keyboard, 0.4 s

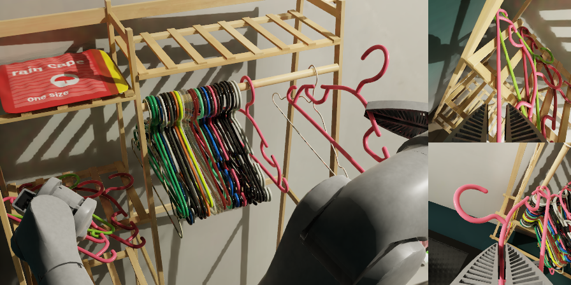R 285 466 830, -93 -8 36, 5 94 33, 8. L -313 781 832, -24 77 60, 47 -45 76, 27. Camera 824, 0 54 84, 100 0 0

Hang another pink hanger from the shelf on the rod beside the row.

R> a42 f77 w68 i5 q1 l5 x8 L> z2
